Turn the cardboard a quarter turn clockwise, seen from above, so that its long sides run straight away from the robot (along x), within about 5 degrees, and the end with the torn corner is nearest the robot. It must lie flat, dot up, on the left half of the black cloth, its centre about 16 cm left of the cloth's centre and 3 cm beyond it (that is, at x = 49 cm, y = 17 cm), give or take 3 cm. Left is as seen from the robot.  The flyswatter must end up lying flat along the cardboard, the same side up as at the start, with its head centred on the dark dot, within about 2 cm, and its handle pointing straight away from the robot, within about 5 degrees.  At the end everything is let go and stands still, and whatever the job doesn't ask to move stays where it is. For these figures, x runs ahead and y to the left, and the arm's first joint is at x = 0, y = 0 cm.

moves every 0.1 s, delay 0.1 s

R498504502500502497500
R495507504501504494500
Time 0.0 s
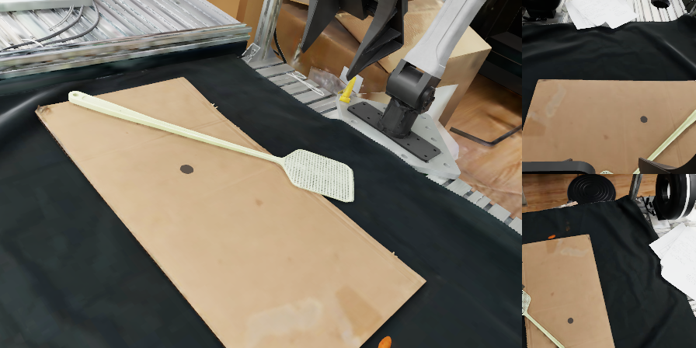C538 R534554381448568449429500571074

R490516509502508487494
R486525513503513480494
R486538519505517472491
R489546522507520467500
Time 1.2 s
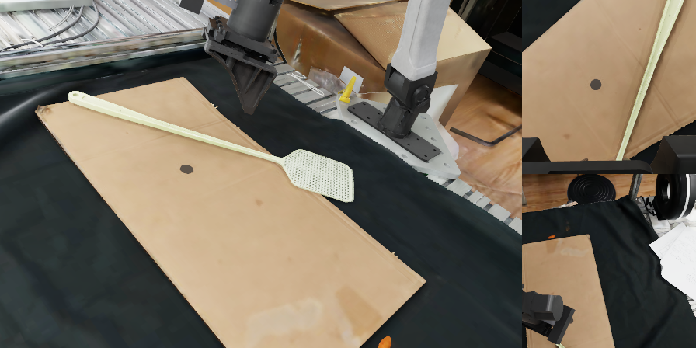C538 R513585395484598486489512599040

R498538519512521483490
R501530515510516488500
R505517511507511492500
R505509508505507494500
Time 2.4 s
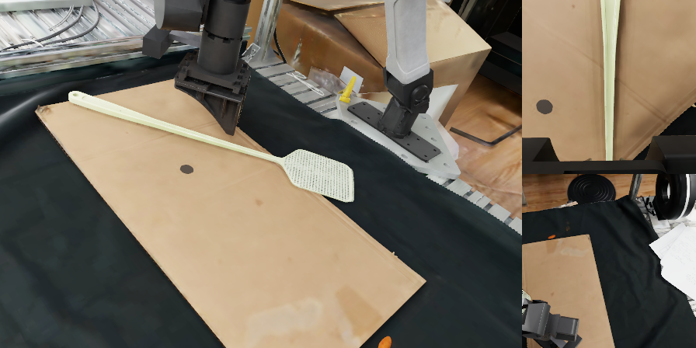C538 R511598401501600502514498599031

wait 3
R500508501
R500515502
R500525502
R500532503
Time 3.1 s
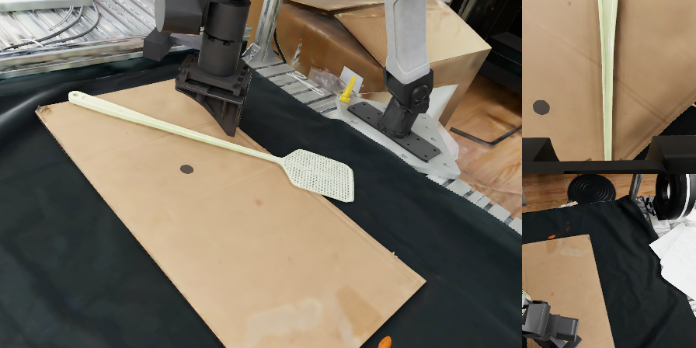C538 R512600401501600502514498599031

R498530502
R495525501498500501500
R493515500498500503500
R494509500498499503500
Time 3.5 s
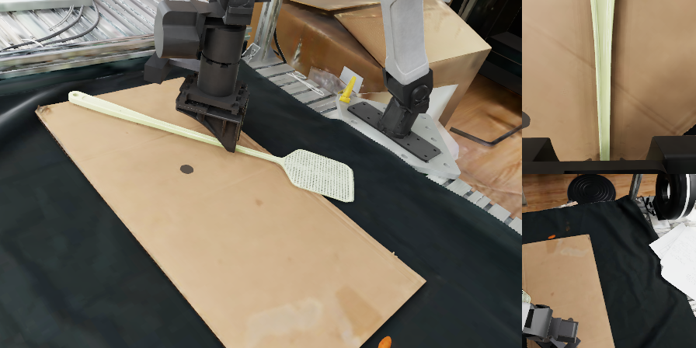C538 R513608402503600503514496599031

R496505500
R498504500
R499503500
R499503500
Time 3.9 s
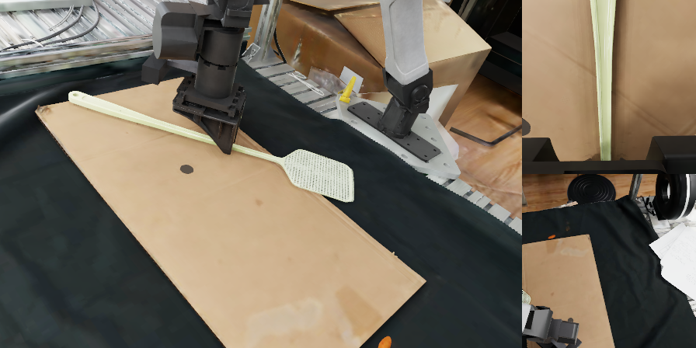C538 R512609402501600502515497599031

R500503500
R500502501
R500502501
R500502500
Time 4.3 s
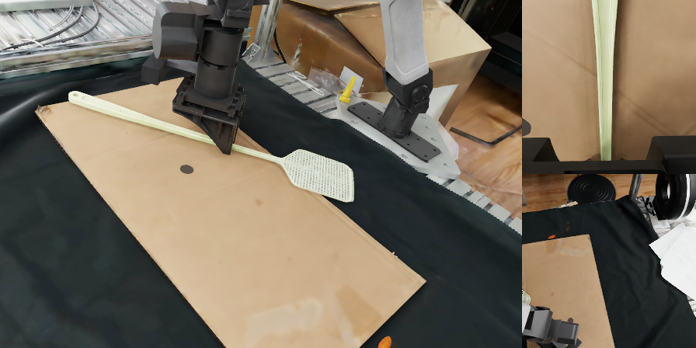C538 R512609402501600502514498599031

R500502500
hold
hold
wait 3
R500502500500501500469
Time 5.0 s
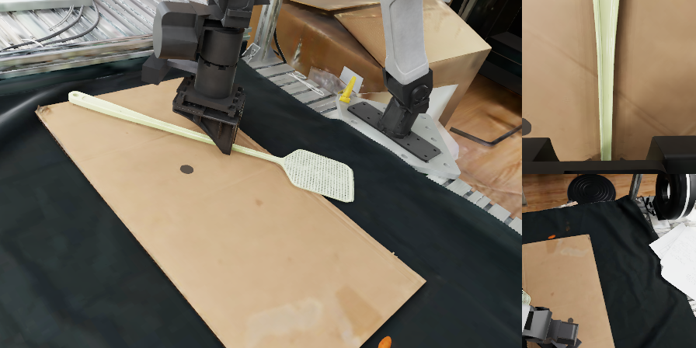C538 R512609402501600501514499599031

R500502500500501500469
R500500502501501500482
R501499502501501499492
R501499502501501499492
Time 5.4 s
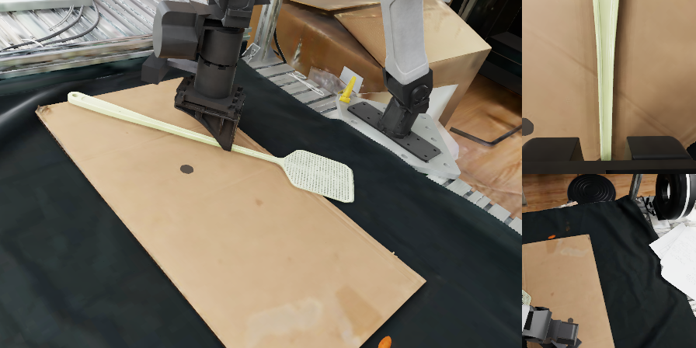C538 R511609402500600500514500599008

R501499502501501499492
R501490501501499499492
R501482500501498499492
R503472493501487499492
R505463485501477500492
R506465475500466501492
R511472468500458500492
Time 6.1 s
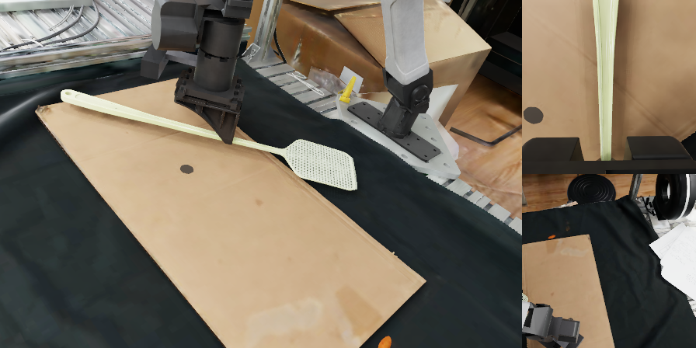C538 R511604400500600502502499600008

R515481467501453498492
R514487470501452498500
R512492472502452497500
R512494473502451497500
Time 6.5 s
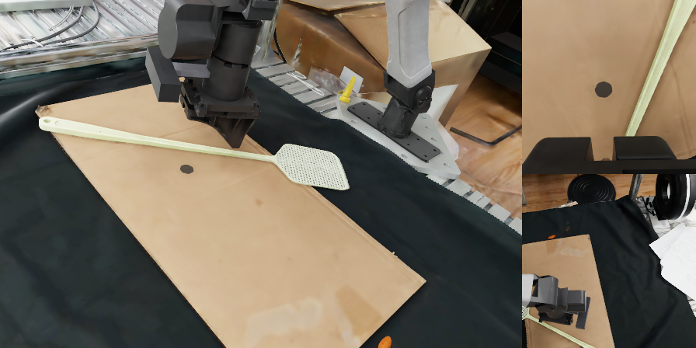C538 R514599389498600501458498591000

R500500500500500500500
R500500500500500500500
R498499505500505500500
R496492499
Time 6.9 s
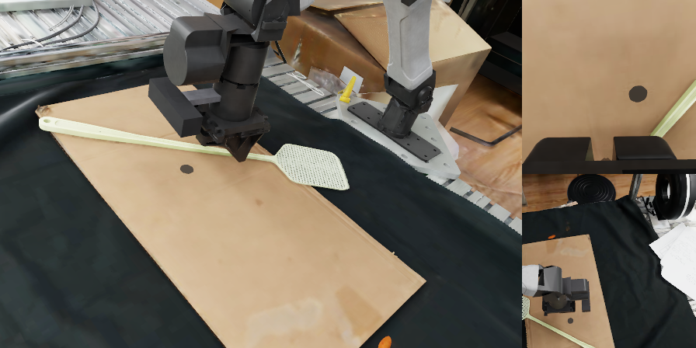C538 R516602386500600502442498582000

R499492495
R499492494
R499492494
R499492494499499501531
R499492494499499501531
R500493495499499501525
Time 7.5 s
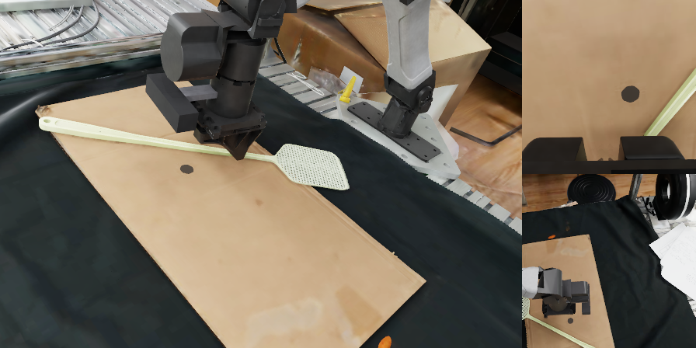C538 R515601386499600502443498582016

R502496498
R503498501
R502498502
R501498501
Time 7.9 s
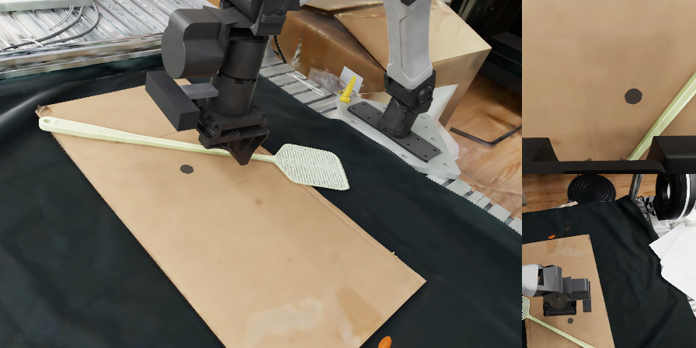C538 R515600385498600501442498581031

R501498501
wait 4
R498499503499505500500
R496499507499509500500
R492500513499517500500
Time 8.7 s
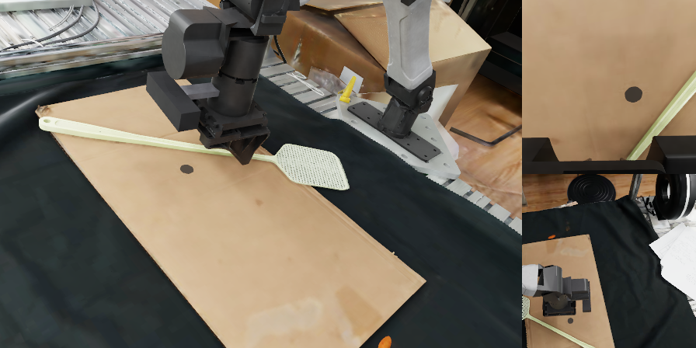C538 R516600386499600502442498582031

R488501520500525499500
R485503525500531499500
R485504526500534499500
R488508522500532499500
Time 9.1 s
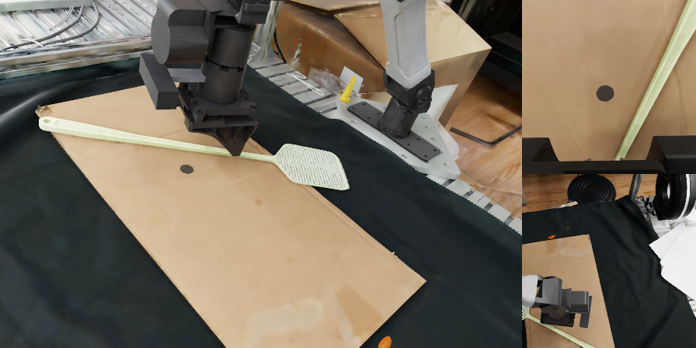C538 R512600391499600502461498592031

R490513518500529498500
R495521511500520499500
R498528505500513499500
R499529501500507499500
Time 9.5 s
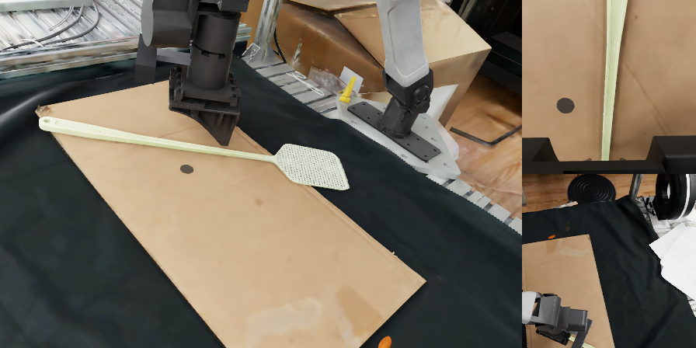C538 R509602397500600502485498599031

R497526499499505500500
R496521498499503500500
R498519499
R499516500500502498500
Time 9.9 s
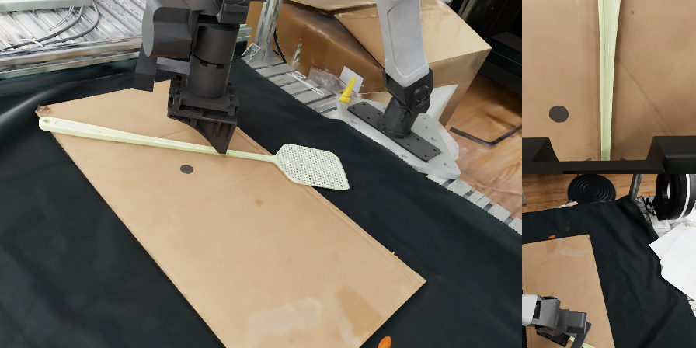C538 R508605397499600501488498599031

R500516501500502498500
R501516501501502497500
R501516501501502497500
R502514501501502497500
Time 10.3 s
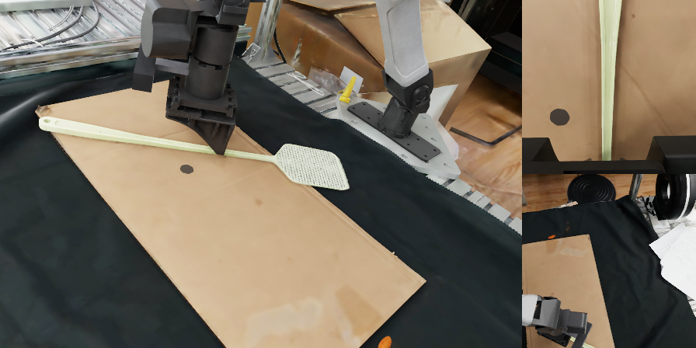C538 R508606397498600501489499599031

R501509501
R500503501
R500502501
R500502501
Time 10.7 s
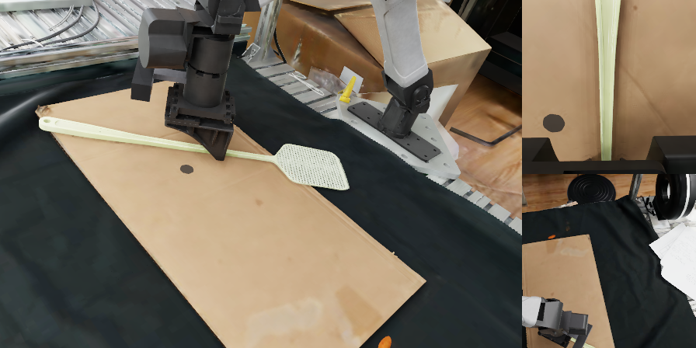C538 R508609397500600502490498599031

R500502501
R500502501
hold
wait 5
R500502500500500500469
